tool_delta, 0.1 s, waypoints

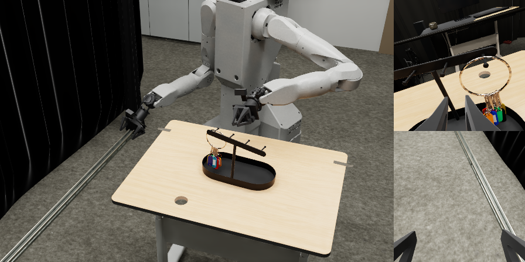R -365 1412 2145, -58 61 -54, -75 -14 65, 89. L 151 1003 1593, -50 6 -87, -83 27 50, 18. Base. Camera 1197, 0 55 84, 100 0 0

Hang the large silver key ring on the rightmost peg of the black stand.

done
